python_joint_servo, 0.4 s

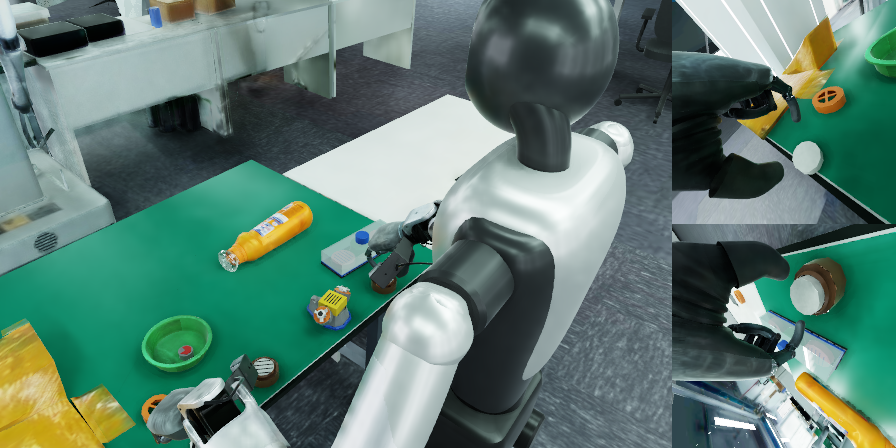R joints -13 -10 28 -101 69 53 20, 360 -162 56, 2 -14 -99, 98 20 -1, 54, tips 44 108 115, 39 149 136, 23 110 67, 1 114 69, -21 114 67. L joints -2 34 -7 -99 -46 -39 19, 358 398 63, 0 0 -100, -90 -44 0, 56, tips 72 -101 127, 72 -142 140, 47 -101 73, 25 -111 71, 5 -114 70. Camera -179 653 886, 53 -62 -58, -76 -65 0
right.servo_j([-0.221, -0.179, 0.489, -1.759, 1.202, 0.917, 0.343])
right.gripper.move(0.054)
right.move_thumb(0.044, 0.108, 0.115)
right.move_index(0.039, 0.149, 0.136)
right.move_middle(0.023, 0.110, 0.067)
right.move_ring(0.001, 0.114, 0.069)
right.move_little(-0.021, 0.114, 0.067)
left.servo_j([-0.036, 0.599, -0.115, -1.722, -0.807, -0.685, 0.338])
left.gripper.move(0.056)
left.move_thumb(0.072, -0.101, 0.127)
left.move_index(0.072, -0.142, 0.140)
left.move_middle(0.047, -0.101, 0.073)
left.move_ring(0.025, -0.111, 0.071)
left.move_little(0.005, -0.114, 0.070)

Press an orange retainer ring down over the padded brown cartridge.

right.servo_j([-0.239, -0.164, 0.460, -1.852, 1.179, 1.030, 0.367])
right.gripper.move(0.059)
right.move_thumb(0.044, 0.108, 0.114)
left.gripper.move(0.060)
